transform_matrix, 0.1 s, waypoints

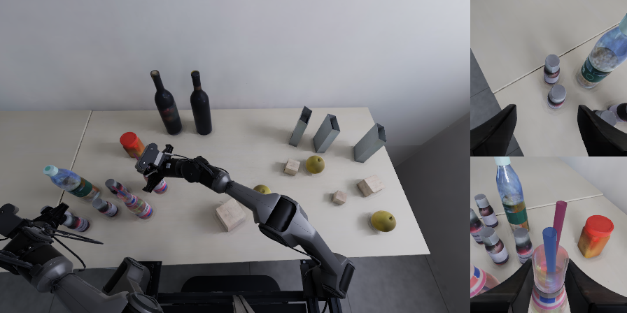R 320 287 207, 26 84 -47, 96 -29 0, 29. L 124 515 237, 34 55 -76, 85 -52 0, 64. Camera -3 9 861, 48 -3 -88, -1 -100 2
right matrix: 0.136 0.956 0.259 0.320 0.454 -0.292 0.842 0.287 0.881 0.003 -0.474 0.207; gripper: 0.029
left matrix: 0.397 0.853 0.339 0.124 0.650 -0.522 0.552 0.515 0.648 0.001 -0.762 0.237; gripper: 0.064

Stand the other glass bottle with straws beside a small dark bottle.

right matrix: 0.090 0.977 0.191 0.301 0.442 -0.212 0.872 0.309 0.893 0.006 -0.451 0.191; gripper: 0.000
left matrix: 0.397 0.856 0.332 0.124 0.658 -0.517 0.548 0.515 0.640 0.001 -0.768 0.236; gripper: 0.065
